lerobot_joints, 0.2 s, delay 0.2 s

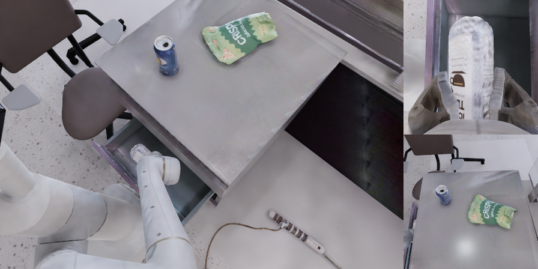R joints -42 29 78 128 -14 29 -50, 274 -4 -273, 4 46 -89, 100 -1 4, 72. Camera 230 -327 676, 27 24 -93, 67 -74 0
{"j1.pos": -42.2, "j2.pos": 29.2, "j3.pos": 77.6, "j4.pos": 127.7, "j5.pos": -13.7, "j6.pos": 28.6, "j7.pos": -50.0, "grip.pos": 39}

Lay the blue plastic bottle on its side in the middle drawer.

{"j1.pos": -27.2, "j2.pos": 41.7, "j3.pos": 71.8, "j4.pos": 132.6, "j5.pos": -52.6, "j6.pos": 18.7, "j7.pos": -8.2, "grip.pos": 36}
